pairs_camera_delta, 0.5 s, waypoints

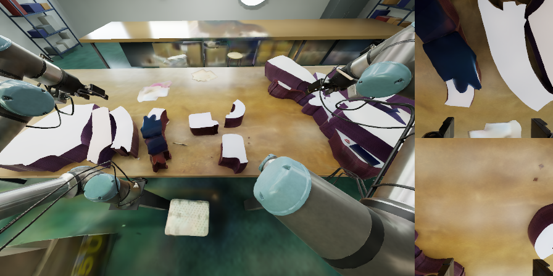R 520 -214 557, 3 10 99, -100 1 3, 88. L -542 -199 577, 0 10 99, -100 -1 0, 88. Camera 777, -1 -57 -82

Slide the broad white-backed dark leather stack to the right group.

R: position x=-37 y=-3 z=+28 rotation rx=-5.5 ry=-4.8 rz=-5.9
